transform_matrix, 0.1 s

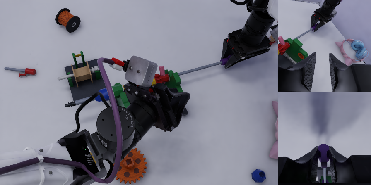R 461 -287 43, 0 -4 -100, -95 -32 1, 18. L 271 -97 201, 76 -65 -3, -56 -67 50, 25. Camera 3 12 706, 47 -5 -88, -1 -100 5
right matrix: 0.317 -0.948 0.002 0.461 -0.947 -0.317 -0.045 -0.287 0.043 0.013 -0.999 0.043; gripper: 0.018
left matrix: 0.344 -0.558 0.755 0.271 0.358 -0.666 -0.655 -0.097 0.868 0.495 -0.029 0.201; gripper: 0.025

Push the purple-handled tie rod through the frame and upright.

right matrix: 0.318 -0.948 -0.002 0.459 -0.947 -0.317 -0.042 -0.281 0.039 0.015 -0.999 0.043; gripper: 0.000
left matrix: 0.344 -0.558 0.755 0.271 0.358 -0.666 -0.655 -0.097 0.868 0.495 -0.030 0.201
